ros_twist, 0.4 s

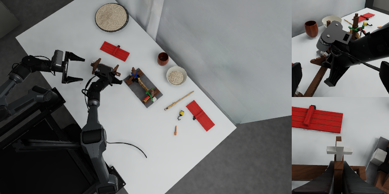R 382 169 99, 67 36 -65, 48 -88 2, 8. L 244 225 247, 71 -59 -38, -64 -76 -1, 99. Camera 259 -277 1132, 16 20 -97, 77 -64 0

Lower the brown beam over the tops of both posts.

right_twist: {linear: {x: -0.006, y: -0.053, z: 0.101}, angular: {x: 0.02, y: 0.06, z: -0.15}}
right_gripper: {position: 0.000}
left_twist: {linear: {x: 0.000, y: 0.000, z: 0.000}, angular: {x: 0.00, y: 0.00, z: 0.00}}
left_gripper: {position: 0.100}
